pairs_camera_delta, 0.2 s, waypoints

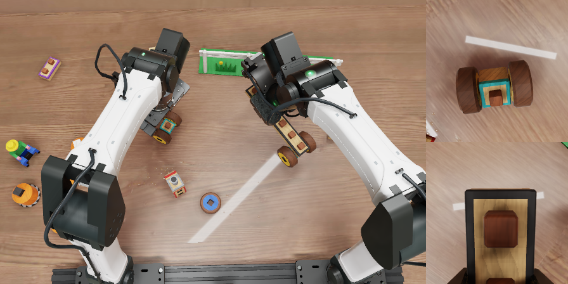R 116 -88 813, -19 1 98, 79 -59 16, 31. L -126 -75 835, -15 16 98, 58 -78 22, 93. Camera 903, 0 -33 -94

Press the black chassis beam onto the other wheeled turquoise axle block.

R: position x=+16 y=+0 z=-2 rotation rx=-0.2 ry=+1.6 rz=+3.2 grip=-31 | L: position x=+19 y=+9 z=+6 rotation rx=-0.1 ry=-4.7 rz=-3.8 grip=-1
